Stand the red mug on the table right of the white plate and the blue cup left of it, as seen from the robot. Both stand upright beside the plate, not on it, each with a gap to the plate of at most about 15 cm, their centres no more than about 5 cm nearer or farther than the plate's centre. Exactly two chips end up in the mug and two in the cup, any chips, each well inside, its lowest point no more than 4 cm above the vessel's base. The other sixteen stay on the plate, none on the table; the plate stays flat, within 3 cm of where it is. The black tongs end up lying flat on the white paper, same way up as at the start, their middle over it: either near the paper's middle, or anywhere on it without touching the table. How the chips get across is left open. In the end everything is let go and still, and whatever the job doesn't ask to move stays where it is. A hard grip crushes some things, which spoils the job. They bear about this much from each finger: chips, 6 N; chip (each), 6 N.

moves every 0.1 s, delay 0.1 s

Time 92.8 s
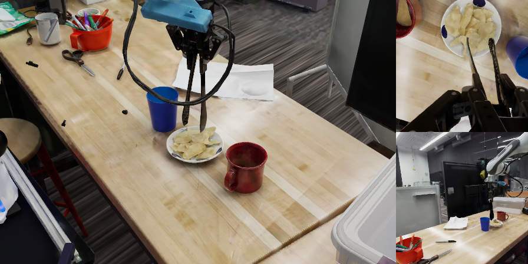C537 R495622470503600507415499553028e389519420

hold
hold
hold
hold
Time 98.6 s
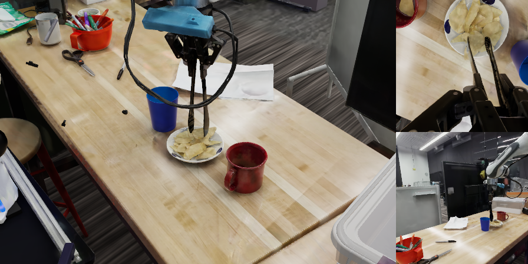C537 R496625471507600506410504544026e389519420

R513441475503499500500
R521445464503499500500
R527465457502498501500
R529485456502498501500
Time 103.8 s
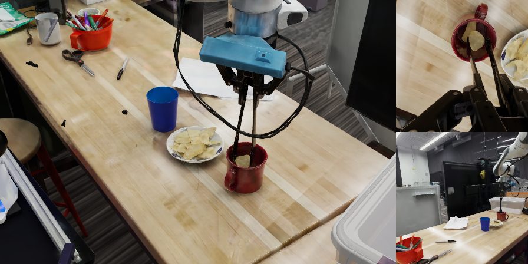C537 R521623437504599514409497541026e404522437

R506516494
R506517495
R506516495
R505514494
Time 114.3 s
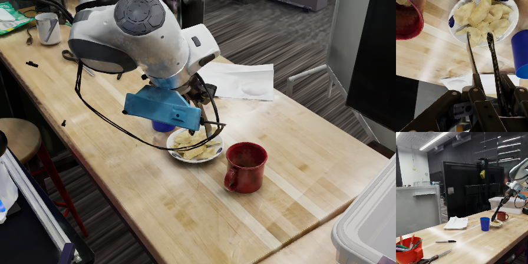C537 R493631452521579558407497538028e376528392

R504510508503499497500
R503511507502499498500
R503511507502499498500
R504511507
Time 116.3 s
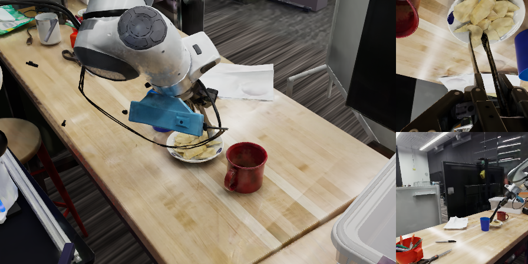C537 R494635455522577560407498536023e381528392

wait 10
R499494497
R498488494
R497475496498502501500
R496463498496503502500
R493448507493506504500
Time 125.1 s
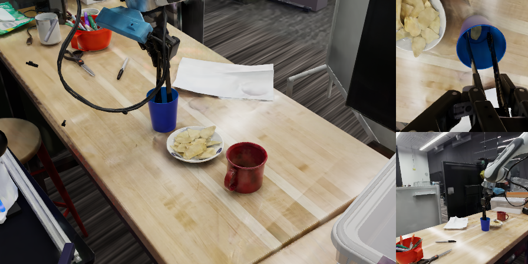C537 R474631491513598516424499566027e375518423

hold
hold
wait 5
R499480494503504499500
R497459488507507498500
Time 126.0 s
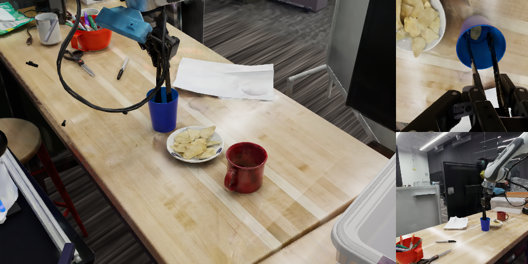C537 R474631491513598517425499566027e374519422

R494441483510510498500
R488431478512511498500
R486431473513512498500
R486434471514513497500
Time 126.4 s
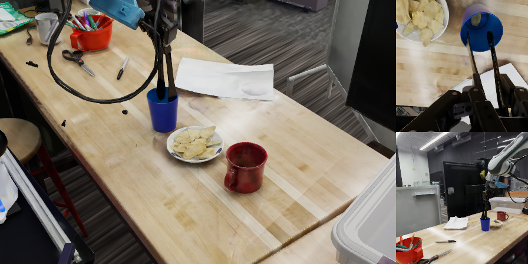C537 R475616487519595525432495573027e365521415

R496459466513512497500
R507482462512512497500
R511500465510510498500
R520513468509508498500
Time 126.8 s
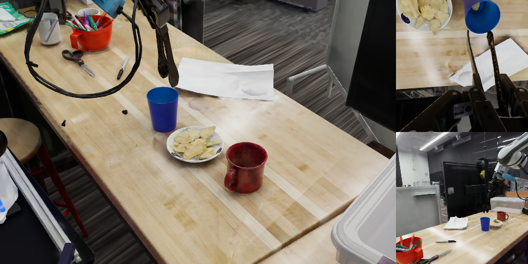C537 R476602478527590535442486580027e352527406

R525520471508507497500
R528522472507506496500
R529528473505504496500
R529533476503503496500
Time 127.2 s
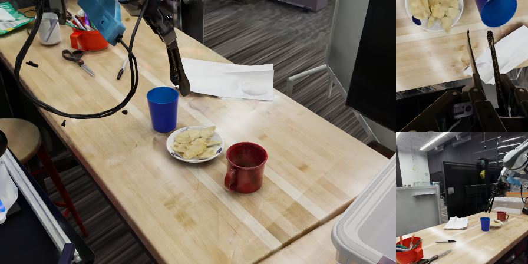C537 R482606468534585541450479584027e352528403

R527534480502502497500
R521527488
R518524494
R516521497499497499500
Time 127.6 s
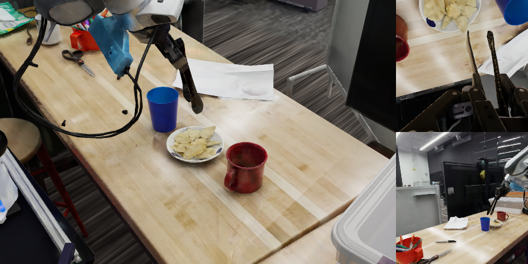C537 R487615462537583542455477586027e357526403

R515520498498497499500
R514519498498497499500
R513517498498497499500
R512515498498496498500
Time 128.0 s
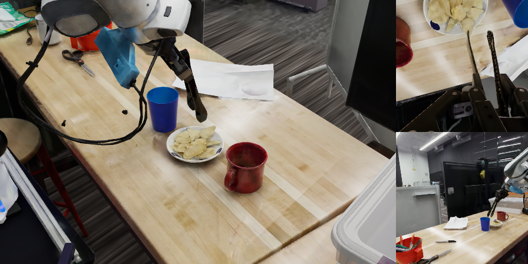C537 R490620460537583542455476586027e362525403

R511513498498496498500
R511511498498497498500
R510511499498497499500
R510510499498497499500
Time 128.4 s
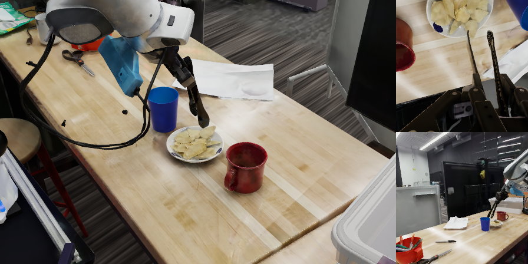C537 R491623460537582543455476586027e366524403

R509507500498497499500
R509505500498497498500
R509502500498497498500
R508502500498497498500
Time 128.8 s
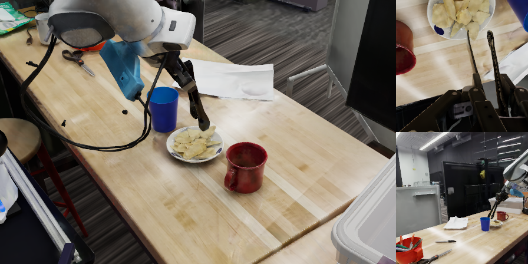C537 R491625459537582543455476586027e367524403

R508502500498497498500
R508501500498497498500
R507501500498497499500
R506500500
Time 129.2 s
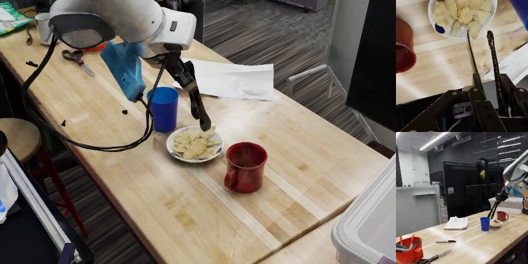C537 R492626459537582543453477585027e368524403

R505500500
R503500500
hold
hold
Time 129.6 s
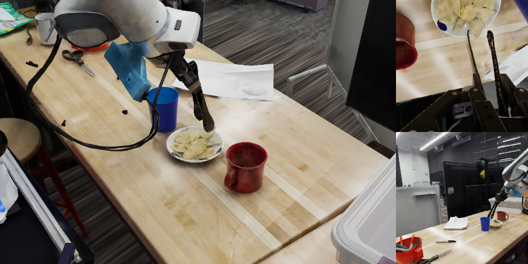C537 R494626459537583542452479585027e370523404

hold
R498499500
R498499500
R498499501
R498499501
R498499501
R498499501
R498499501
R498499501
R498499500
R498499500
hold
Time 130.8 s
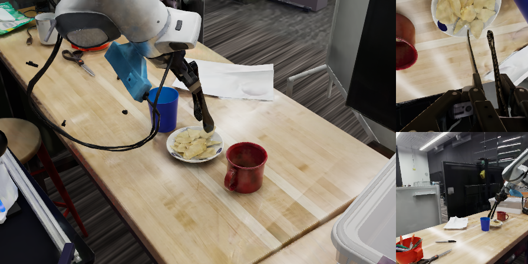C537 R494626459537583542452478585027e370523404

hold
hold
hold
hold
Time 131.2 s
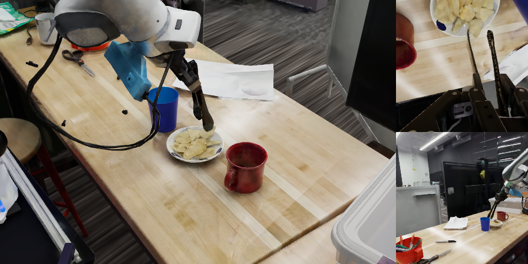C537 R493625460537583543452478585027e370523404

hold
R501503506497501498500
R503505512495501497500
R503506513494501497500
R505511511495502497500
R507515506496502498500
R507514503497503498500
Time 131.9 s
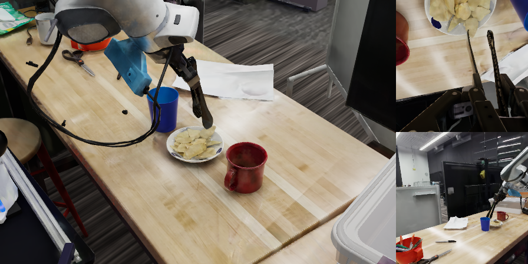C537 R493626463537583541450481584027e371522405

R507513503498503498500
R507512504498502498500
R507512504498502498500
R507511504
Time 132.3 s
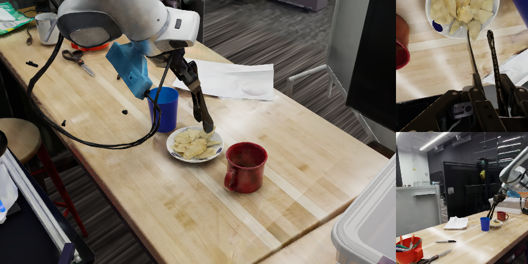C537 R493629464537584540450482585027e373522407

R507512503
R507512503
R507510502
R507508502
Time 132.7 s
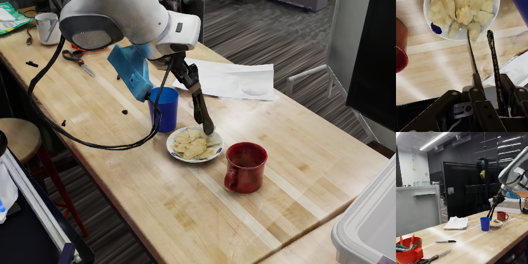C537 R494631465537584540451481585027e376521407

R506506501498500497500
R506504500498500497500
R506504500498500497500
R506504500498500497500
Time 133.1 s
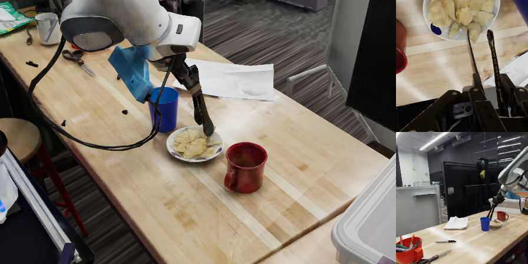C537 R494631465538584540452481585027e377521408

R505505500
R503504500
R501503500
hold
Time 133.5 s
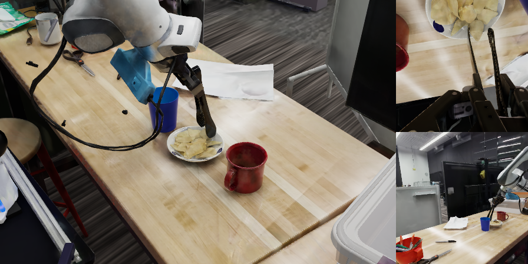C537 R495632465539584538451484586027e378521409

hold
hold
hold
R499500499500500501495
R499500499500500501495
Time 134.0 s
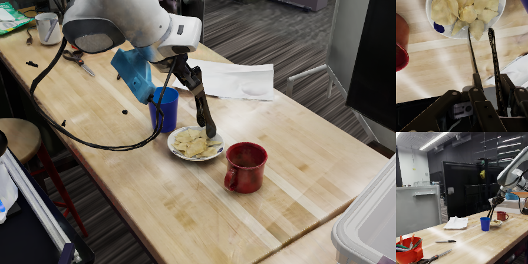C537 R495632465540584538451484586027e379521409

R499500499500500501495
hold
hold
hold
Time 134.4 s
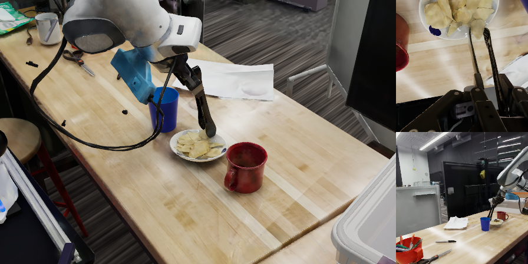C537 R495633465540584538451484586024e379521409

hold
hold
hold
hold
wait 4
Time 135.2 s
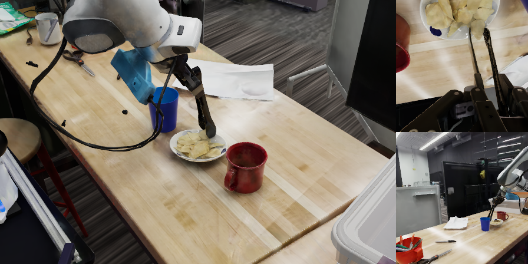C537 R495633465539584538451484586024e379521409

hold
hold
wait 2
R499493499
R498486498
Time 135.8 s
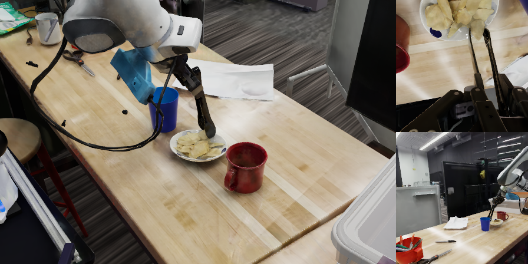C537 R495633465539584538451484586024e378521409

R500474498499495500500
R503464498499490500500
R507453502498484501500
R511444505497479501500
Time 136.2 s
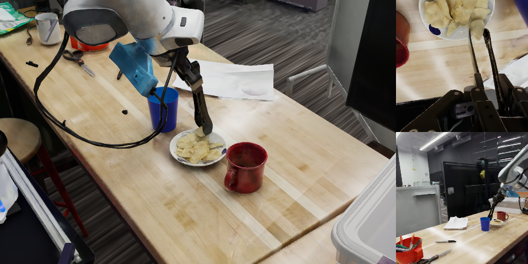C537 R494628464534586539446484583024e375521409

R512443508495475500500
R513446510494474499500
R510454514493473498500
R507461519493472498500
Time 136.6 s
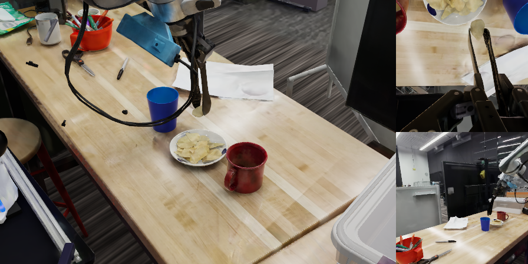C537 R496613466522588541428486568024e372522406

R502471523493472498500
R499479525493472498500
R494489526492472498500
R489496528492472498500
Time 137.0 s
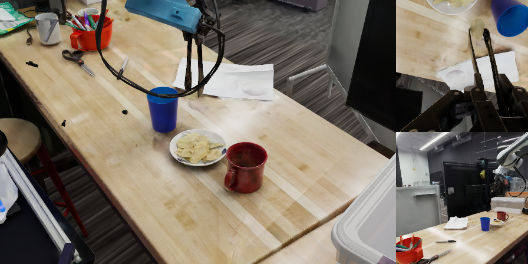C537 R493604471511591541412490547024e375522406

R484501530493472497500
R480504531493472496500
R478505531494474496500
R479504528494477495500
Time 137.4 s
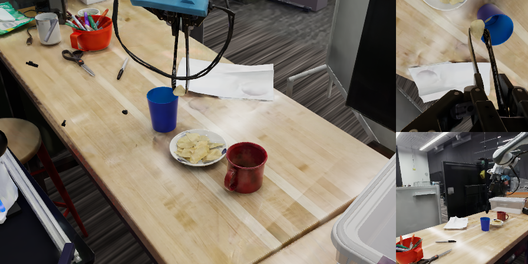C537 R486605479501593535403493522024e377522407

R482503525496480495500
R490503518497486496500
R491503515498488497500
R492503513499489497500
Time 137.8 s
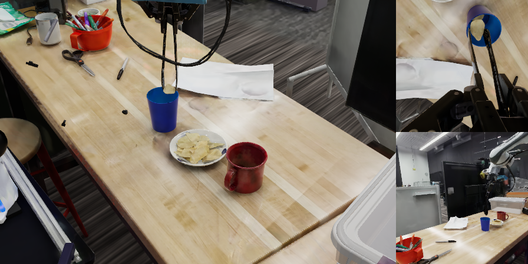C537 R479606485497595530400495505024e378521408

R492502513499490497500
R493502513499491496500
R493502513500492496500
R493501513500492497500
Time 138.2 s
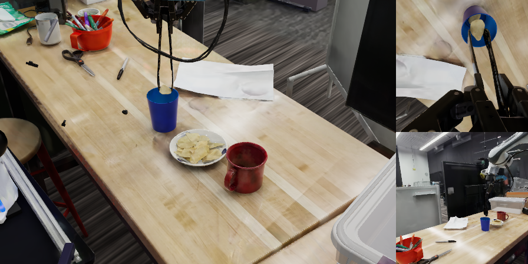C537 R477606487495596528400496497024e378521408

R493501512500492497500
R493500512500492497500
R495500511501494497500
R497499509501496497500
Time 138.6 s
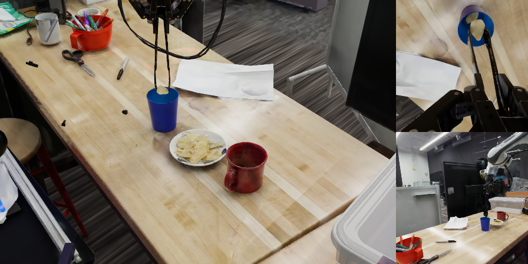C537 R475607488494596526400496491024e379521408

R499499507502497497500
R500498507502498497500
R500498507502498497500
R500498507502498497500
R500498506502498497500
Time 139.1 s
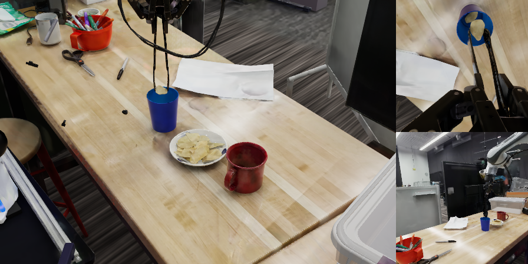C537 R474607489494596526401497489024e379521408

R501499505502499498500
R502500503
R503501502
R503501500
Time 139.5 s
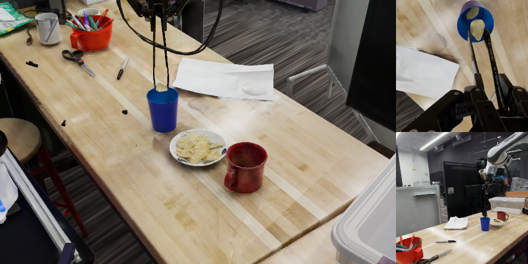C537 R473607490495596527401499487024e378522407

R502501500
hold
hold
hold
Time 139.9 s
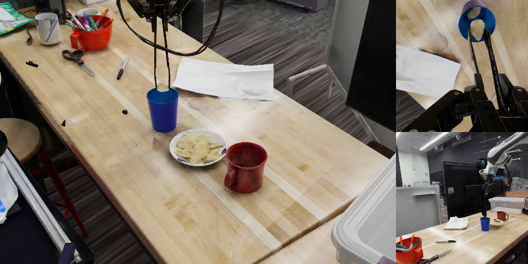C537 R474607490496596528401499488024e379522407

R501505500
R501511499
R501520499
R501527499
R502534499
R502537500
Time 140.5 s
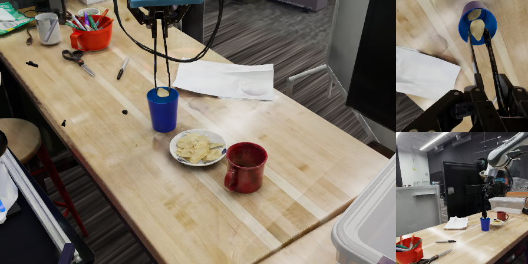C537 R474612490496596528401500488024e379522407

R502535501
R502531501
R502525502
R502520502
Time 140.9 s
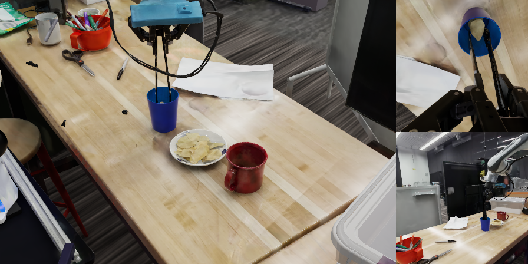C537 R474621489496596527401500487024e381521409

R502516503
R502513503
R502512503
R502512503
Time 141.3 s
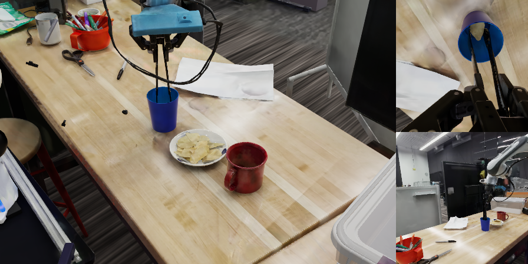C537 R474626489497596526401500487024e383521411

R502512503
R502511502
R502508502
R502505502
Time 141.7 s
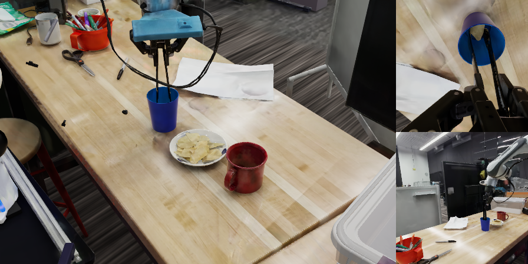C537 R474629489497596526401500487024e384520412

R502503503
R502502503
R502502502
R502501501
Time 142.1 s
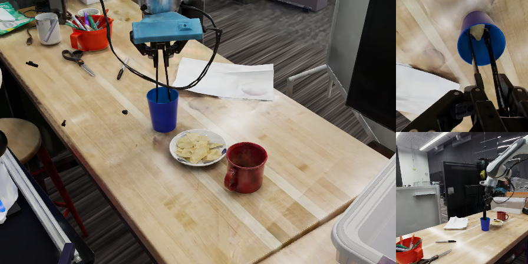C537 R474629490496596527401499487024e384520412

R502500500
R503499500
R503498500
R502498499
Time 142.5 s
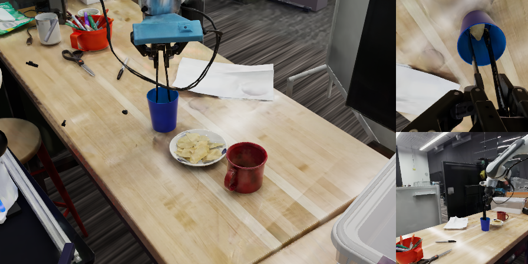C537 R474630490496596528401499488024e385520413

hold
hold
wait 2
R499500499500500500504
hold
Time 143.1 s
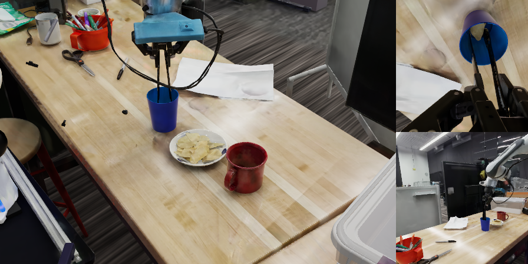C537 R475629490496596528401499488024e385520414

hold
hold
hold
hold
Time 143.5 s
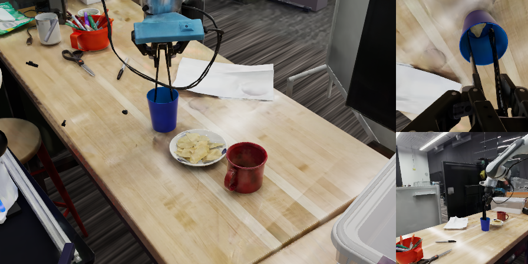C537 R475629490496596528401499488028e384520413

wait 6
R498477500
R497454499
R497431499
R498418497
R505422504497499499500
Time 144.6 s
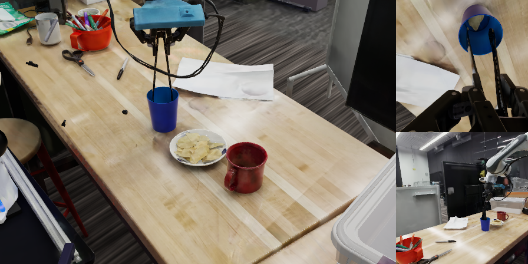C537 R474619491495596528401499486028e382521411

R513432512494497499500
R522459523490495499500
R529482533486492498500
R535500540484490498500
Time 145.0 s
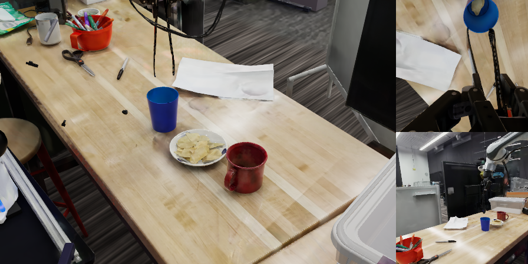C537 R476599494495596528402501481028e380521410

R530508532485492499500
R532510533485491498500
R533508534486490497500
R535505537486488496500
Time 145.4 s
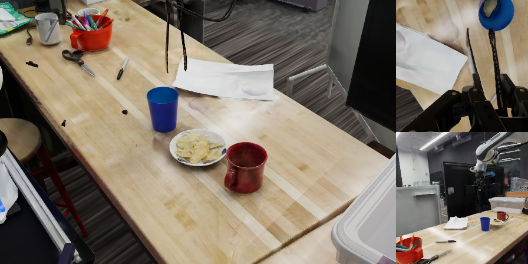C537 R483600503495599516404500472028e388519425

R536505541486487495500
R537506544485486495500
R535507543485486495500
R535508543485486494500
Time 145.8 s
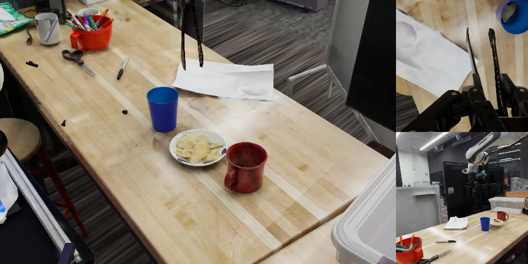C537 R491602513498600505409501459028e395520440

R535509544485486493500
R533508539486487493500
R533508539485486492500
R533509539485485491500
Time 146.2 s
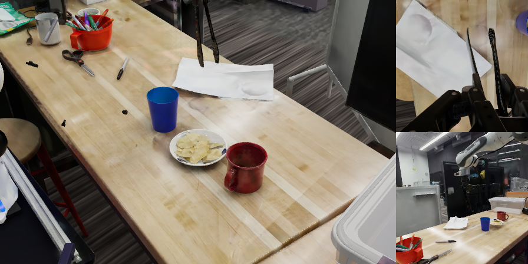C537 R499605525504600495415500447028e401525456

R530508535487487491500
R529513534487486490500
R529519533486485489500
R526517529488487490500
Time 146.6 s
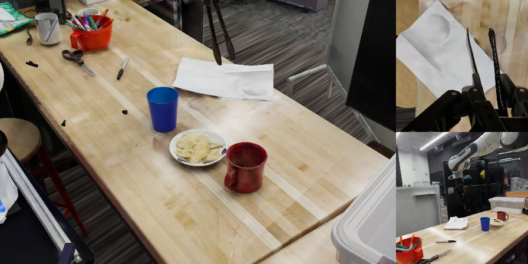C537 R506609534512598485424500435028e405532467

R526523529489487489500
R528528530490486487500
R526527527491486487500
R523533525491486487500
